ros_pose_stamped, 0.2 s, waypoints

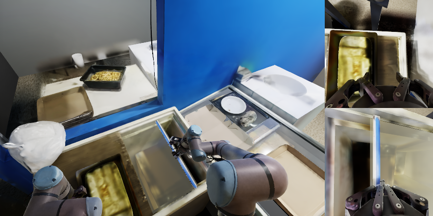R 632 -181 263, 9 29 -95, -27 93 26, 0. L 437 408 441, 9 15 -99, -25 96 12, 87. Camera 105 52 1262, 71 -18 -68, -25 -97 0
right_pose: {position: {x: 0.6317, y: -0.1807, z: 0.2626}, orientation: {x: -0.130, y: 0.980, z: 0.140, w: 0.062}}
right_gripper: {position: 0.0003}
left_pose: {position: {x: 0.4375, y: 0.4080, z: 0.4405}, orientation: {x: -0.124, y: 0.989, z: 0.069, w: 0.052}}
left_gripper: {position: 0.0870}

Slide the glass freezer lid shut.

right_pose: {position: {x: 0.6528, y: -0.2661, z: 0.2605}, orientation: {x: -0.130, y: 0.980, z: 0.139, w: 0.062}}
right_gripper: {position: 0.0000}
left_pose: {position: {x: 0.4374, y: 0.4080, z: 0.4405}, orientation: {x: -0.124, y: 0.989, z: 0.069, w: 0.052}}
left_gripper: {position: 0.0876}
